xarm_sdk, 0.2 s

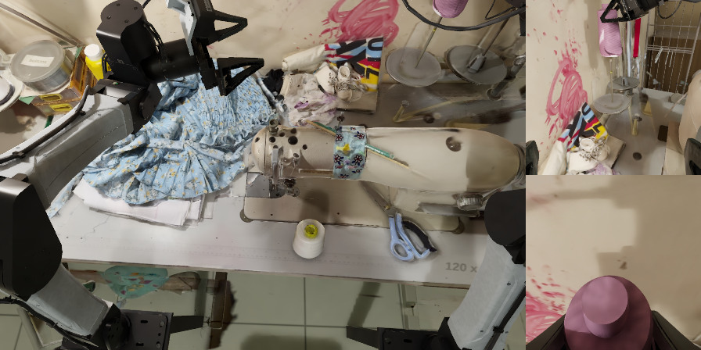R 614 -297 351, 90 2 -43, 1 -100 -1, 47. L 466 65 298, 37 -93 -4, -93 -37 2, 92. Camera 55 -3 723, 38 6 -92, 6 -100 -3
right.set_servo_cartesian([614.2, -297.5, 350.6, -179.2, -64.3, 0.1])
right.set_gripper_position(410)
left.set_servo_cartesian([465.7, 65.0, 298.5, 154.4, -87.6, -42.8])
left.set_gripper_position(795)

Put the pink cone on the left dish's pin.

right.set_servo_cartesian([612.5, -297.6, 352.4, -179.2, -64.6, 0.2])
right.set_gripper_position(319)
left.set_gripper_position(793)
